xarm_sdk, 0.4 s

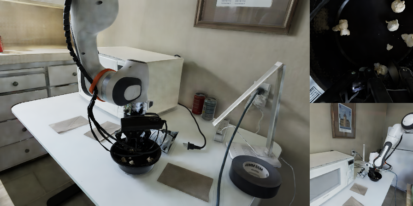R 488 -63 17, -1 0 -100, -85 53 1, 29. Camera 60 -517 471, 71 60 -37, 67 -74 8
arm.set_servo_cartesian([487.8, -62.9, 17.2, 179.6, -0.3, -122.0])
arm.set_gripper_position(284)

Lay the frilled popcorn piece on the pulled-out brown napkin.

arm.set_servo_cartesian([487.0, -63.2, 19.1, 179.6, -0.4, -122.0])
arm.set_gripper_position(199)
